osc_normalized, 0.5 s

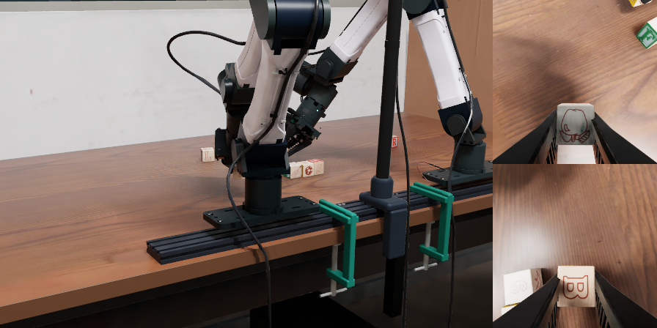R 339 -9 42, 11 60 -79, 98 -20 -2, 29. L 228 165 55, 56 -30 -78, -48 -88 -1, 30. Camera -897 812 408, 83 -49 -26, -51 -86 0

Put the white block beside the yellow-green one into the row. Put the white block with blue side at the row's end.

[-0.222, -0.380, 0.039, -0.004, -0.028, 0.115, 0.50, 0.137, -0.199, 0.033, 0.056, -0.045, -0.517, 0.48]
